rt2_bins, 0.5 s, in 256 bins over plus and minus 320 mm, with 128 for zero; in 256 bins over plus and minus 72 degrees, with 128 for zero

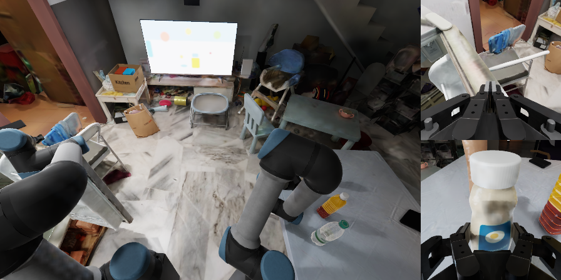R 410 -495 818, 23 -85 -48, -97 -26 0, 57. L 398 824 1038, 47 57 -67, 77 -63 0, 1. Camera -115 -9 1678, 69 2 -72, 5 -100 3

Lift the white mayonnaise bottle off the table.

0 128 128 135 128 128 128 202 140 128 128 128 128 128 254
